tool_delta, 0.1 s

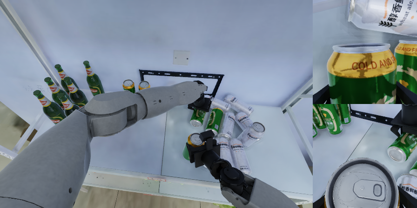R 163 599 266, -28 51 82, 95 1 32, 66. L 255 713 519, 33 93 13, 88 -25 -41, 67. Base. Head 8 52. Camera 767, 0 79 62, 100 0 0

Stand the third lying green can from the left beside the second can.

R500500500500500500459 L512495480501502499459 B500500500 E500500
